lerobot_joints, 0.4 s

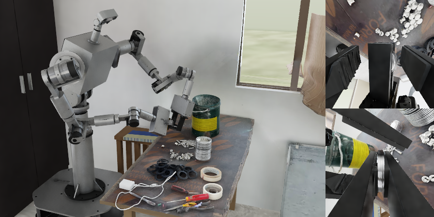R joints 135 -114 -81 -81 16 46 23, 410 66 147, 56 66 -50, 3 -62 -78, 5. L joints 3 94 -65 -59 -48 106 -109, 406 65 155, -22 -27 -94, 76 -65 1, 60. Camera 959 -1682 928, -32 88 -34, 94 34 0
{"right_j1.pos": 135.2, "right_j2.pos": -114.0, "right_j3.pos": -81.4, "right_j4.pos": -81.2, "right_j5.pos": 16.5, "right_j6.pos": 45.6, "right_j7.pos": 23.1, "right_grip.pos": 7, "left_j1.pos": 3.4, "left_j2.pos": 93.9, "left_j3.pos": -65.4, "left_j4.pos": -58.8, "left_j5.pos": -48.1, "left_j6.pos": 105.5, "left_j7.pos": -109.2, "left_grip.pos": 83}

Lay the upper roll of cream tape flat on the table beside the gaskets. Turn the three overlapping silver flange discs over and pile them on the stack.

{"right_j1.pos": 135.2, "right_j2.pos": -114.1, "right_j3.pos": -81.3, "right_j4.pos": -81.3, "right_j5.pos": 16.8, "right_j6.pos": 45.9, "right_j7.pos": 47.7, "right_grip.pos": 0, "left_j1.pos": 3.4, "left_j2.pos": 93.9, "left_j3.pos": -65.4, "left_j4.pos": -58.8, "left_j5.pos": -48.1, "left_j6.pos": 105.5, "left_j7.pos": -109.3, "left_grip.pos": 84}
